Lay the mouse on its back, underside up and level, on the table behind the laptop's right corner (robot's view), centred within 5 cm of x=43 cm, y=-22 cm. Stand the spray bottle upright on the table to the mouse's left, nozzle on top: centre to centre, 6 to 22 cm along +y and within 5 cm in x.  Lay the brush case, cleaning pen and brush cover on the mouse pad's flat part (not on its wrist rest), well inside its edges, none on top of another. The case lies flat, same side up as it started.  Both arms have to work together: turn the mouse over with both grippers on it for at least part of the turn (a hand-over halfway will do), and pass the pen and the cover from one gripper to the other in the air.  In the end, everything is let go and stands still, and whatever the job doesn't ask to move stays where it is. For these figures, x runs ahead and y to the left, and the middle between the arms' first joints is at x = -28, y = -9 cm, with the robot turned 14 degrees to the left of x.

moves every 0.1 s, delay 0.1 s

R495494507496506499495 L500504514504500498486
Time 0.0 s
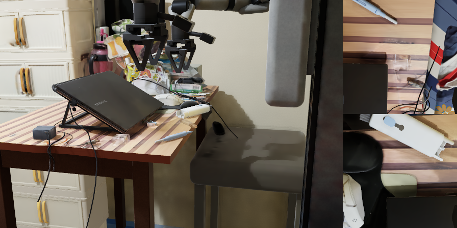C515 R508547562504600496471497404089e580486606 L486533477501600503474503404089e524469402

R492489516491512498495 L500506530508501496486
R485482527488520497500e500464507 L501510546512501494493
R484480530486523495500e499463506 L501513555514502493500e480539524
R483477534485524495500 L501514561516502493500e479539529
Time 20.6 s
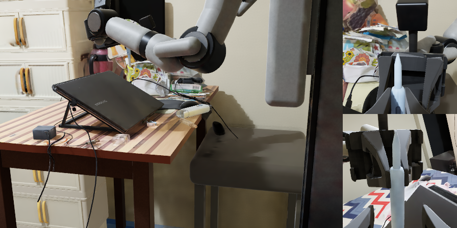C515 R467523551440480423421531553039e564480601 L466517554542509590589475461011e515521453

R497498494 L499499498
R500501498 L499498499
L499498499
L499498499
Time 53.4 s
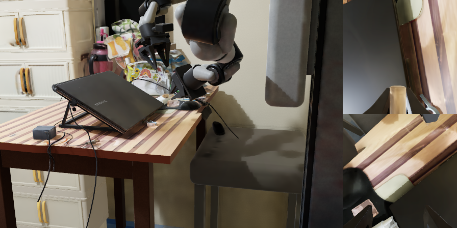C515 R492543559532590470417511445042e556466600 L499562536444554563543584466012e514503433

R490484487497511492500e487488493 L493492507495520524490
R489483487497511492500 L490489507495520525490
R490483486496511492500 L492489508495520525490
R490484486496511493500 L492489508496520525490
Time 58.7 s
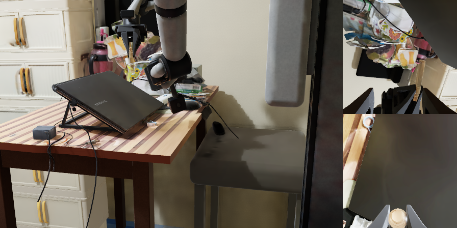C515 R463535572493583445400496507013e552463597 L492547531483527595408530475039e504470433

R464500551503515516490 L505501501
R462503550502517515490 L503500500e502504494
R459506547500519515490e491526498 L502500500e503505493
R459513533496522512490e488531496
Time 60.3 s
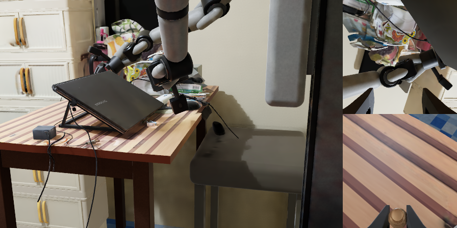C515 R426566595428563471463501593013e536493583 L493547531485528595408530476039e505471431

R497496497
R498497499
R498497499
R498497499
R498497499
R499498500
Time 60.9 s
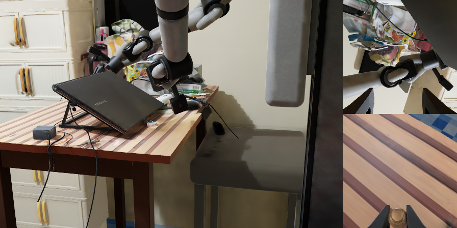C515 R426565594428562470463501593013e536493583 L493547531485528595408530476039e505471431

hold
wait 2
R500502500
R500503500
R500504499
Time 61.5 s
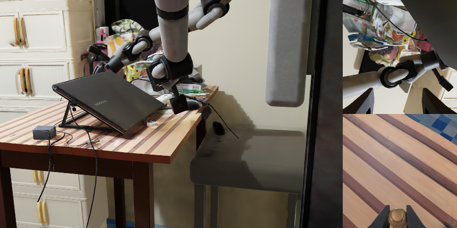C515 R425565594427562470462500593013e536493583 L493547531485528595408530476039e505471431

R501505500
R501506500
R501507500
R502507499
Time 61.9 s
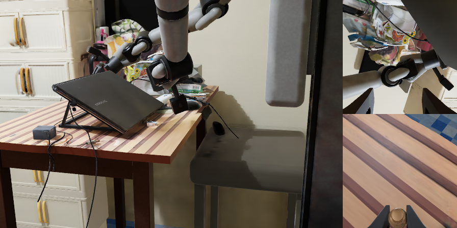C515 R425566594427562471462500593013e535494582 L493547531485528595408530476039e505471431

R502506498
R502506499
R502507499
R502508499
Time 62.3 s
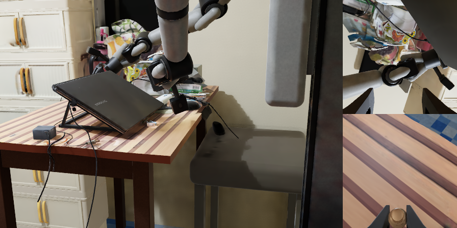C515 R424566594427562471462499593013e534494581 L493547531485528595408530476039e505471431

R503508499
R504509498
R504510499
R504511499
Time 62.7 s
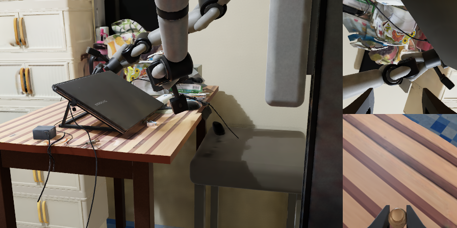C515 R424566595427561471462499593013e534494581 L493547531485528595408530476039e505471431

R500500500500500500490
R500500500
hold
R501502499
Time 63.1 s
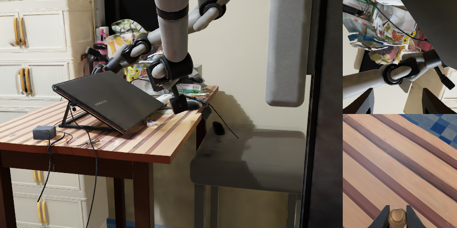C515 R423566594426561470462499593013e533494580 L493547531485528595408530476039e505471431

R502503500
R502503500
R502503500
R502504500
R502504499
R502503500
R502503500
R502504499
R501503499
R501503499
R501503500
R502502501
R502503501
R501503499
R501502499
R501502501
hold
R501501501
R501501501
hold
R501501500500500500540
R501501501500500500540
R500500499500500500535
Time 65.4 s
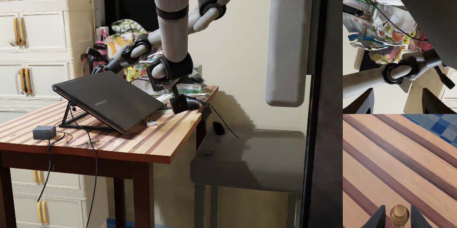C515 R424567594426561470462499593030e533495580 L493547531485528595408530476039e505471431

R496494500500500501515
R496493500
R497494500
R497495500
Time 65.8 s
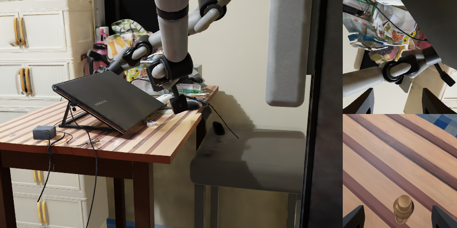C515 R425569594427561470462500593055e534495580 L493547531485528595408530476039e505471431

R497496500
R499498501
hold
hold
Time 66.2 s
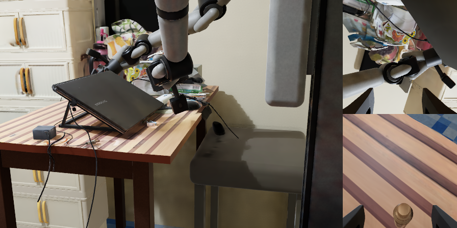C515 R424567594427561470462499592055e534495580 L493547531485528595408530476039e505471431

hold
R502496501
R505492501
R507490505
R509491509
R511490509
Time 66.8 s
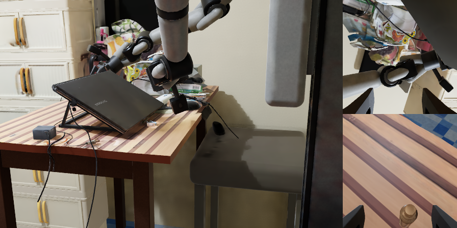C515 R426563594426560469461500592055e538493585 L493547531485528595408530476039e505471431

R511489507
R508493506
R506497506
R506489503
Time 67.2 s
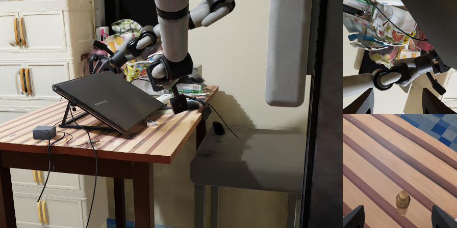C515 R428560595426560470461500592055e542491589 L493547531485528595408530476039e505471431

R506479502
R507468506
R508463509
R508468509
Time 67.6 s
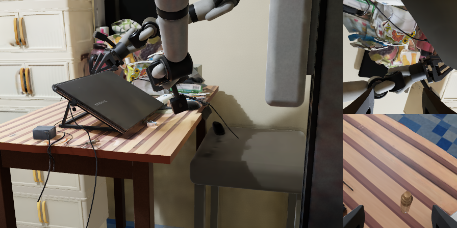C515 R431550595427560469461500592055e546486593 L493547531485528595408530476039e505471431

R507476508
R505489504
R503498501
R502503500
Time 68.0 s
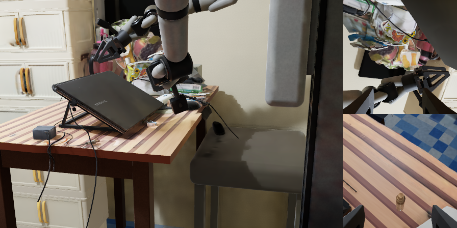C515 R433542598426560470461499592055e550481597 L493547531485528595408530476039e505471431

R502502499
R501502500
R501502500
R501502500
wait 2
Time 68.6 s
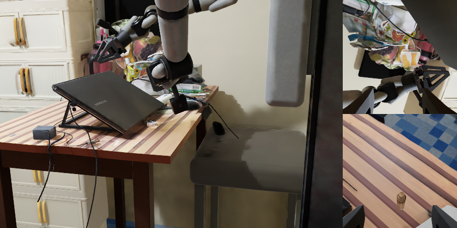C515 R433542597426561470462499592055e550481597 L493547531485528595408530476039e505471431

hold
hold
hold
hold
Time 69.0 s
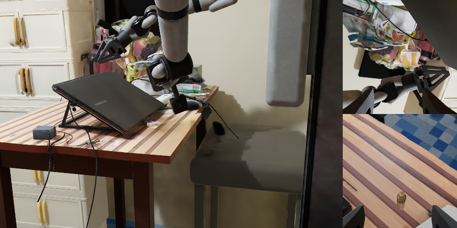C515 R433542597426561470462499592055e550481597 L493547531485528595408530476039e505471431

hold
hold
hold
hold
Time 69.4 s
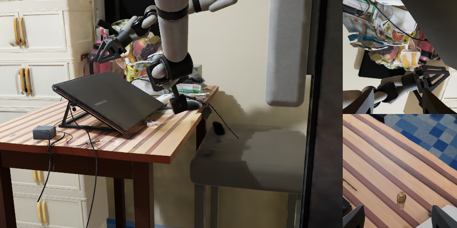C515 R433542597426561470462499592055e550481597 L493547531485528595408530476039e505471431

hold
hold
hold
hold
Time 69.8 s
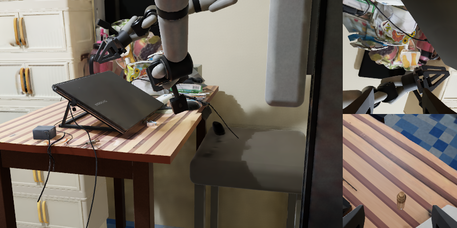C515 R433542597426561470462499592055e550481597 L493547531485528595408530476039e505471431

done
